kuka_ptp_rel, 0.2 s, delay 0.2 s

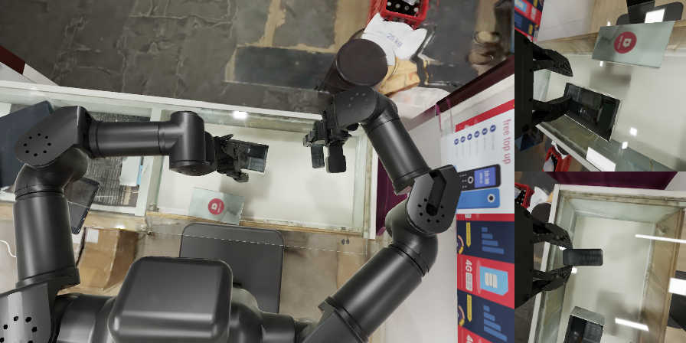R joints -87 -45 96 -68 44 -70 44, 475 -288 69, 1 0 -100, -16 99 0, 41. L joints -88 23 -96 -103 -94 -62 -1, 368 -62 79, 1 -36 -93, 98 17 -6, 44. Camera 215 -100 1006, 15 0 -99, 10 -100 1

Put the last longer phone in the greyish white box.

R: PTP_REL {A1 0.21, A2 1.66, A3 -1.56, A4 -3.45, A5 8.24, A6 -2.22, A7 -6.86}
R: GRIP(28.1)
L: PTP_REL {A1 1.32, A2 2.63, A3 0.43, A4 -0.78, A5 12.94, A6 0.84, A7 -12.99}
L: GRIP(43.9)
